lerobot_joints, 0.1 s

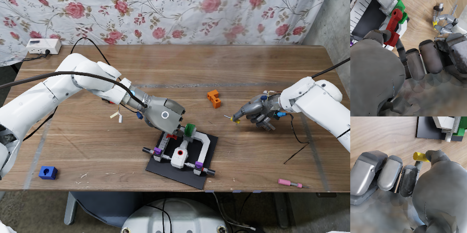R joints -28 -63 -33 -111 30 -61 31, 517 -216 105, -25 70 -67, -51 49 70, 11, tips -47 -143 236, -46 -162 235, -18 -133 140, 0 -134 138, 15 -145 126. L joints -4 43 64 -95 98 -63 40, 448 4 153, 38 -24 -89, -23 -96 16, 8, tips -56 155 214, -58 172 215, -27 150 121, -12 153 121, 8 162 108. Camera 32 1 866, 55 -1 -84, -1 -100 0
{"right_j1.pos": -28.0, "right_j2.pos": -63.0, "right_j3.pos": -33.3, "right_j4.pos": -110.8, "right_j5.pos": 29.5, "right_j6.pos": -61.3, "right_j7.pos": 30.7, "right_grip.pos": 12, "right_thumb_x.pos": -46.6, "right_thumb_y.pos": -143.3, "right_thumb_z.pos": 235.5, "right_index_x.pos": -45.9, "right_index_y.pos": -162.4, "right_index_z.pos": 234.7, "right_middle_x.pos": -18.1, "right_middle_y.pos": -133.4, "right_middle_z.pos": 139.5, "right_ring_x.pos": 0.3, "right_ring_y.pos": -133.8, "right_ring_z.pos": 137.7, "right_little_x.pos": 15.0, "right_little_y.pos": -144.6, "right_little_z.pos": 125.8, "left_j1.pos": -3.8, "left_j2.pos": 43.3, "left_j3.pos": 64.0, "left_j4.pos": -94.7, "left_j5.pos": 98.4, "left_j6.pos": -63.2, "left_j7.pos": 40.2, "left_grip.pos": 9, "left_thumb_x.pos": -56.4, "left_thumb_y.pos": 154.5, "left_thumb_z.pos": 214.2, "left_index_x.pos": -57.6, "left_index_y.pos": 171.9, "left_index_z.pos": 215.1, "left_middle_x.pos": -27.4, "left_middle_y.pos": 149.7, "left_middle_z.pos": 120.9, "left_ring_x.pos": -11.7, "left_ring_y.pos": 152.8, "left_ring_z.pos": 120.8, "left_little_x.pos": 7.7, "left_little_y.pos": 162.3, "left_little_z.pos": 108.2}

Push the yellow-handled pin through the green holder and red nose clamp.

{"right_j1.pos": -25.0, "right_j2.pos": -61.7, "right_j3.pos": -37.4, "right_j4.pos": -108.5, "right_j5.pos": 29.3, "right_j6.pos": -60.2, "right_j7.pos": 36.6, "right_grip.pos": 0, "right_thumb_x.pos": -46.5, "right_thumb_y.pos": -143.3, "right_thumb_z.pos": 235.5, "right_index_x.pos": -45.9, "right_index_y.pos": -162.4, "right_index_z.pos": 234.7, "right_middle_x.pos": -18.1, "right_middle_y.pos": -133.5, "right_middle_z.pos": 139.5, "right_ring_x.pos": 0.3, "right_ring_y.pos": -133.8, "right_ring_z.pos": 137.7, "right_little_x.pos": 14.9, "right_little_y.pos": -144.7, "right_little_z.pos": 125.8, "left_j1.pos": -7.6, "left_j2.pos": 37.1, "left_j3.pos": 69.2, "left_j4.pos": -90.4, "left_j5.pos": 101.4, "left_j6.pos": -61.8, "left_j7.pos": 43.3, "left_grip.pos": 0, "left_thumb_x.pos": -56.4, "left_thumb_y.pos": 154.4, "left_thumb_z.pos": 214.2, "left_index_x.pos": -57.5, "left_index_y.pos": 171.8, "left_index_z.pos": 215.0, "left_middle_x.pos": -27.4, "left_middle_y.pos": 149.8, "left_middle_z.pos": 120.8, "left_ring_x.pos": -11.7, "left_ring_y.pos": 152.7, "left_ring_z.pos": 120.9, "left_little_x.pos": 7.7, "left_little_y.pos": 162.3, "left_little_z.pos": 108.2}
